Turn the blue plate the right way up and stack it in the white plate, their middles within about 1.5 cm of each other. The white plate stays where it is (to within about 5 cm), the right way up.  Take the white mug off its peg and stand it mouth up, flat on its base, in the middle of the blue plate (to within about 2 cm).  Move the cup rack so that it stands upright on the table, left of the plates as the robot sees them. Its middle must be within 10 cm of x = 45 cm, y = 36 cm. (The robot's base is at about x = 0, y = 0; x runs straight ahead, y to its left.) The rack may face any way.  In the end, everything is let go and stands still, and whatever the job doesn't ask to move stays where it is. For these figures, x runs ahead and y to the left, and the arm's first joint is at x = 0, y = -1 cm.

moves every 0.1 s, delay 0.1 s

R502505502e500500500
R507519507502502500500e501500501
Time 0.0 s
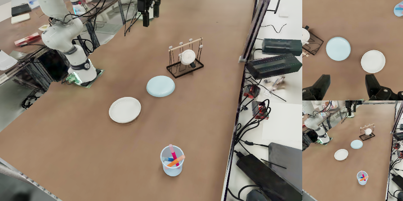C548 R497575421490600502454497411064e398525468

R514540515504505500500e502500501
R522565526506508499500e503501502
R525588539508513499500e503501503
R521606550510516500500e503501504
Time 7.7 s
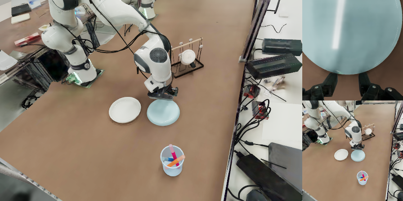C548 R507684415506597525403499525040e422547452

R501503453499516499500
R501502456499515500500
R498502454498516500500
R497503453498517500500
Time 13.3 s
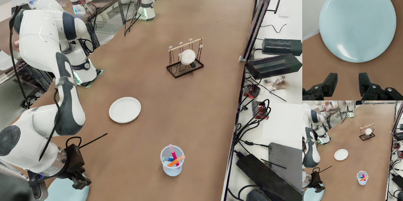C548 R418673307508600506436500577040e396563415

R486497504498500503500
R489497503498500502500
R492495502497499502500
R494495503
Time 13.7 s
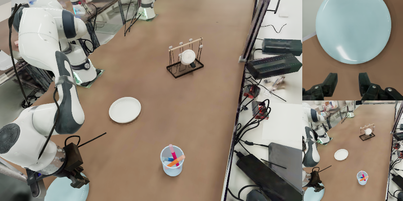C548 R416673307506600506437499578040e396562416

R496495504
R499496504
R500498502
hold
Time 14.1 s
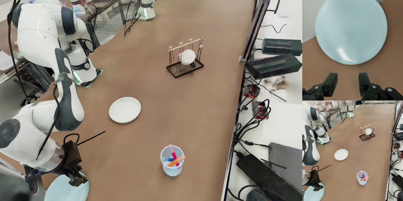C548 R414671308505600504437500578040e396559418

R499502498
R499502498
R500502497
R500502497
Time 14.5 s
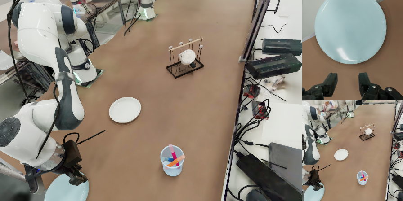C548 R414671309505600504436500577040e396558418

R500502497
R500502497
R500501497
R500501497
R498499496499500498500
R496496495497499496500
R490490492494497491524
R485484491491495486524
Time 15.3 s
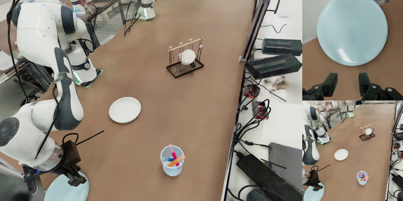C548 R413671307505600502435502576040e395558418

R478475491487493479524
R474468493485492473515
R470465494483491470506
R467465494482490469500
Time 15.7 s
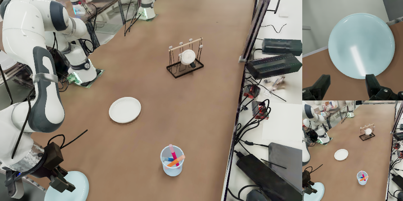C548 R404667300522597489430523568064e387554418

R466469491481490469500
R466474488480490469500
R465482484479490469500
R465487482479489468500
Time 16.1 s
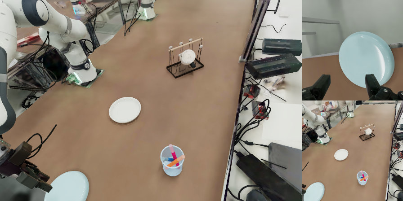C548 R390661296550583475435555552064e370550418

R467495479479489468500
R467501473478489468500
R471510470479491470500
R474517468480492472500
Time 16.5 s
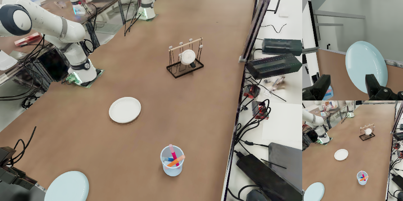C548 R376661295574560469448580531064e352557415

R480525471483494476500
R485530474486495480500
R492529479490497485500
R496524482492499488500
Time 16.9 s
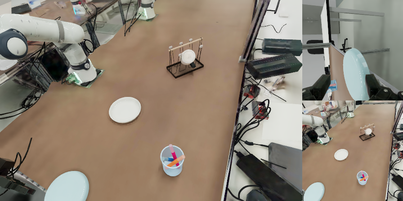C548 R368673292586541469462591516064e340578409

R500513484494500491500
R502503486495501493500
R502492487496502493500
R502485489496502494500
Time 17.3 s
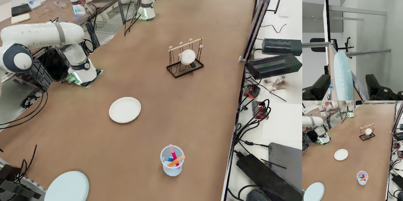C548 R367683291588537470465593513064e338591407

R502483490496502494500
R502483490497502494500
R502483491497502494500
R502484491497502494500
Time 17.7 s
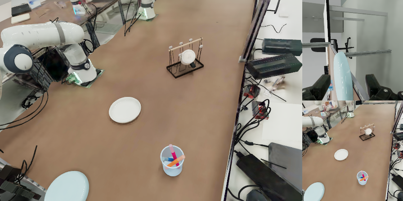C548 R367683290588536469466593512064e337592407

R501487493498501494500
R500492496498501496500
R499497498
hold
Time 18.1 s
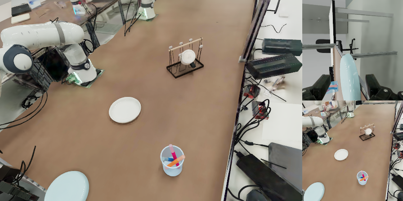C548 R367679288589532467470595510064e337593408

hold
hold
hold
hold
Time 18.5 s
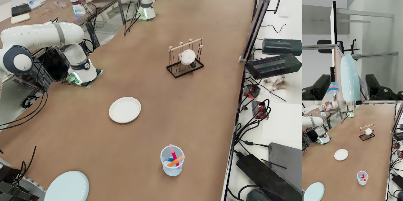C548 R367679288589530467471595510064e337593408

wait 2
R502501500
R504502499
R509503498
R514505496
R520508494
R524510492
R526513490
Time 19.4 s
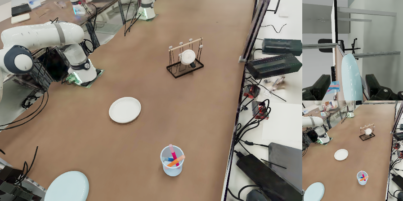C548 R371679288590529468472596510064e338594407

R527513488
R524513488
R522512488
R516510490
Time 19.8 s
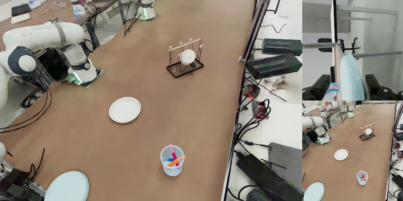C548 R379682286590529468472596510064e341595406

R511508491
R506506493501502502460
R502505494501502502460
R501504494501502501460
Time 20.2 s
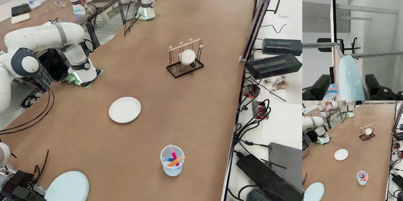C548 R383683284590530468472595509058e343597405

R500504495501502501460
R501504495501502501460
R501503495501502501470
R501501497501501502471
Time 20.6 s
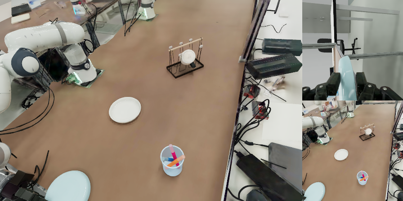C548 R383683284590529468472596509029e343597405

R501498498501501502471
R502490499
R502482501
R505470504
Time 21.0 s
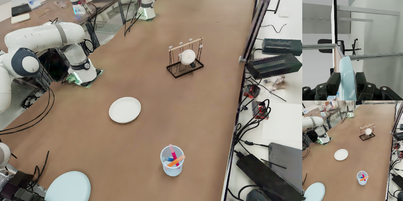C548 R383682283590529467472596509028e343596405

R507460508
R511455514503501502474
R514453519504500502475
R517454524504500501477
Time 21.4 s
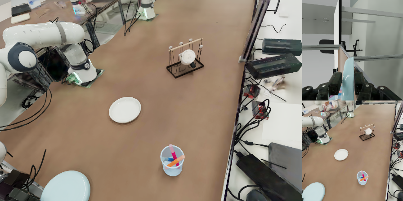C548 R385673281589529466472596507023e344590406

R520455528504500501478
R522458531504501501478
R524461533503501501490
R525461535
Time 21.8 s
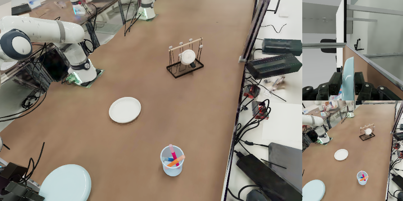C548 R391661284589529466472596509023e345576408

R524461537
R522459540504500500490
R520458543507501499490
R517459548515503496490
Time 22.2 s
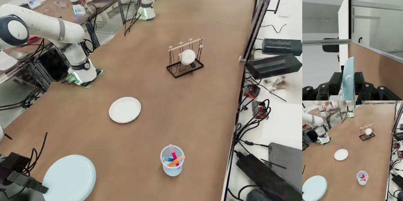C548 R398650290590529467473596510023e348564412

R516460553523505493490
R516466561533507490490
R517470567539509487490
R518476573544509485490
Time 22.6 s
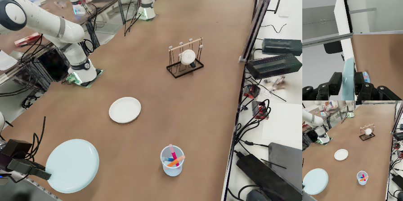C548 R404641299590529469482593533023e350552419

R518480577547510484490
R518484578549510484490
R517486578549510485490
R517488578549510486490
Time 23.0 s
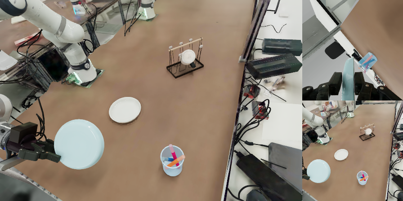C548 R410638316592528473500568573023e353542427

R516489577549510487490
R517490577550510489490
R517491577550510490490
R518492577551510492490
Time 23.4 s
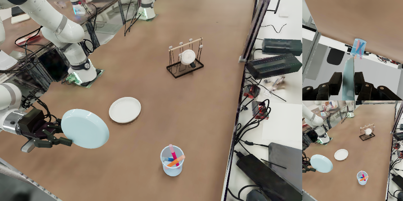C548 R415638333594528478515523596023e356535435

R518493577551510494490
R518495579552511496490
R518497581554512497490
R517500581553513499490
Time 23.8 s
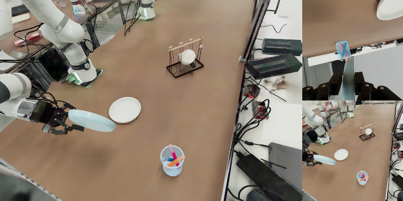C548 R421639351594531484525470592023e360529443

R515502579551513501490
R513505577550514504490
R513507576550514505490
R513509576549516507490
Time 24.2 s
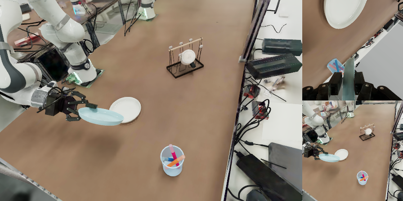C548 R427642369593536490534427559023e364524453

R513511576548516508490
R512513574547518510490
R511515573546519511490
R510518569545521512490
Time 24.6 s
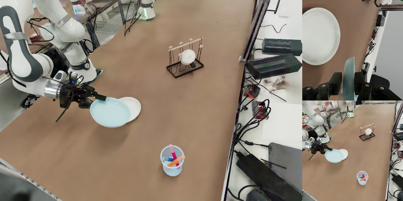C548 R433647386589545497545412510023e369520463

R509520567544523513490
R507526562540522513490
R505530558536521512490
R502531550529518510490
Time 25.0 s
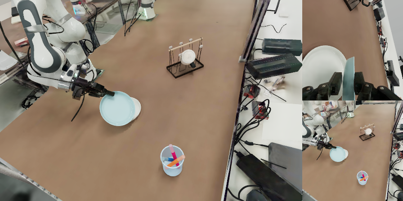C548 R438655402583556502552424461022e373519471

R500532542523515509490
R497527532515510506481
R497523524510506504484
R496516517506503502485
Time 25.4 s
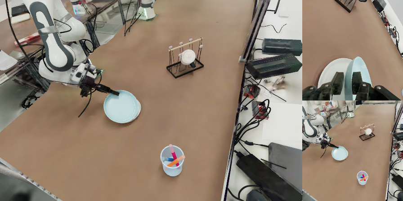C548 R440663412579562504551439439015e375519472

R496511513504502502486
R496506510503501501486
R497503509502501501490
R497502508502501501493
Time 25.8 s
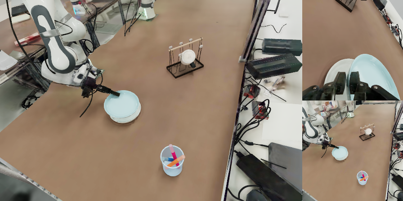C548 R439665413578562504550442436007e375519469

R497502508502501501493
R497502508501501501493
R497501507
R498500506
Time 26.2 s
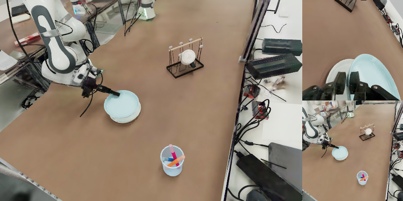C548 R439666414578562505550443435007e375519469

R498499503
R499497501
R499497499
R499496499
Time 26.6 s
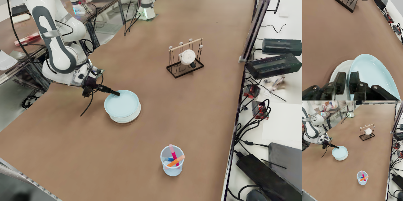C548 R439667416578563505550443434007e375519469

R499496499
R499497499
R499498500
hold
hold
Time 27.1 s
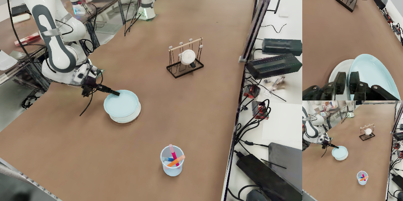C548 R439666415578563504550443435007e375519470

hold
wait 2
R502500500501501500493
R503501500502502499493
R505503502503505499493
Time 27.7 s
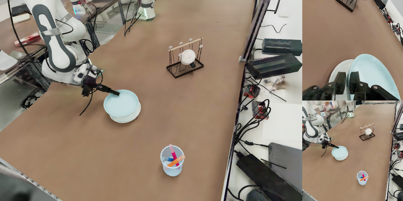C548 R439666415578563504550443435007e375519471

R507504503505508499493
R510507505506511500493
R511509506507513500493
R513510507508515500493
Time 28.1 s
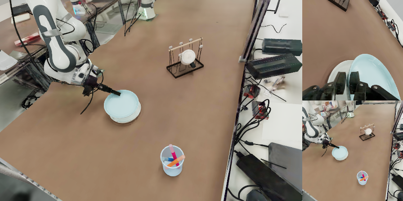C548 R441666415579561498542444428007e376519471

R513511508509516500493
R512512508509515500493
R511513507509514500493
R509515506508510500493
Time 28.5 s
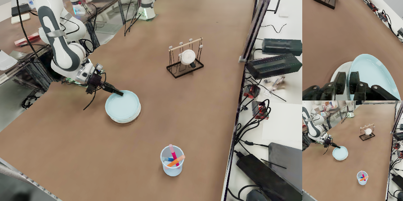C548 R445668417579561489528449419007e377519472

R508516505506507500493
R506517504505504501493
R505518503504502501493
R505517502503500501493
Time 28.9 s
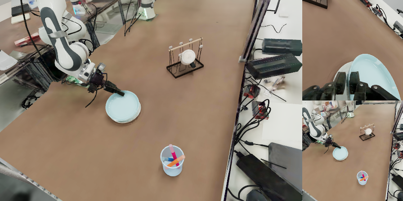C548 R446669418578561485520452414007e378519472

R505515501
R505513500501499501514
R505512499501499501511
R505511498501498501521
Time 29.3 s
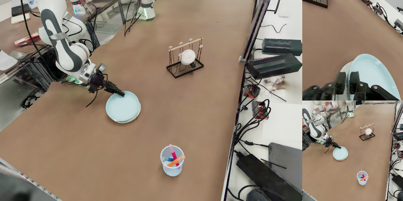C548 R446671419578561485519454413010e378520470

R506511499501498501515
R505510500501498500519
R503510502501499500512
R501508503502499500510
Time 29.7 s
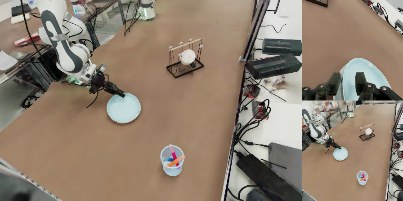C548 R447672418578561485521453414032e379520468

R499505502
R497501500500501500508
R496498500500501500508
R493494503499500500508
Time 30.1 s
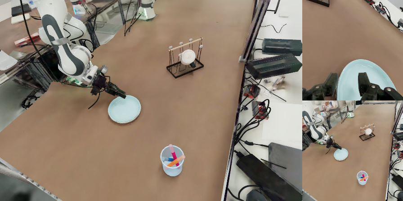C548 R448674419578562487521455413042e379521464

R490491506
R487485509498496498500
R485479511496493496500
R484469511493487493500
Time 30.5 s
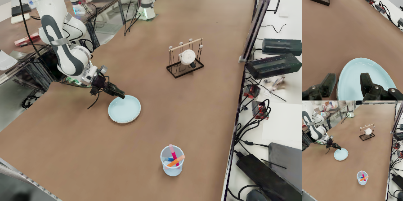C548 R446674419578562487522455413046e379521464

R484462510491483490500
R486459510490479489500
R488458510489477488500
R491462511490478488500
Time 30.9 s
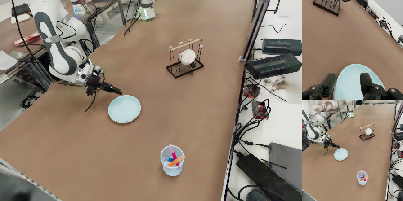C548 R443667420584554497532446422046e376520467

R493466510491480489500
R496473508493484492500
R497479508495487494500
R498485509498491496500
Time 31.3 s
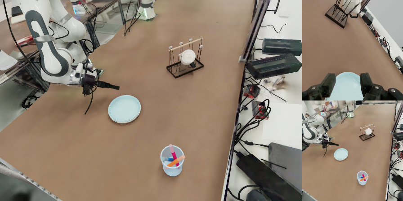C548 R441659420588546507539436434046e373519468

R498489510499494498500
R498491510500496498500
R498492510501496499500
R498492510501497499500
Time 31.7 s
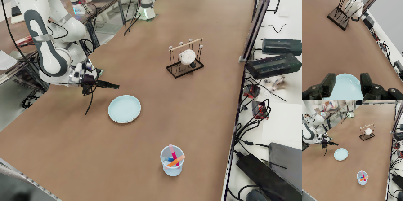C548 R442658420589545509540434437046e373519468

R498492509501497499500
R498493507
R498494505
R498495504
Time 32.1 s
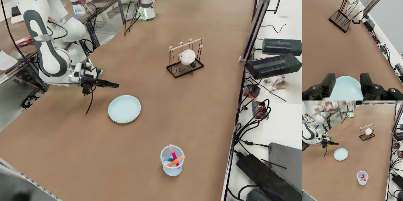C548 R441657422589544512541433438046e372519468

R499496503
R499498503
R500499503
R500500503
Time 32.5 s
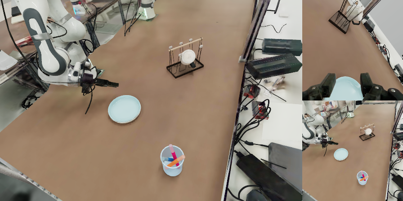C548 R441656422589544512541434437046e372519470

R501501502
R502501501
R502501500
hold
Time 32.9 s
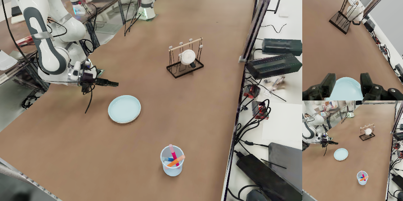C548 R441656423589544512541434437046e372519471

R501501498
R500501498
R500501498
R500501498
R501501498500499500500e500501496
R503500498498497500500e500501495
R507499499495493499500e501501494
R511498501491488498500e502501492
R516496504487483497500e502502490
